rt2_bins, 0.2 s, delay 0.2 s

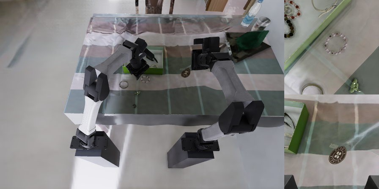R 375 -274 210, 67 7 -74, 10 -99 0, 30. L 384 67 112, 18 -17 -97, -75 -66 -3, 52. Camera -181 8 886, 49 1 -87, 2 -100 0

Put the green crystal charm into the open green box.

0 128 128 128 128 128 128 149 116 128 122 128 129 129 84
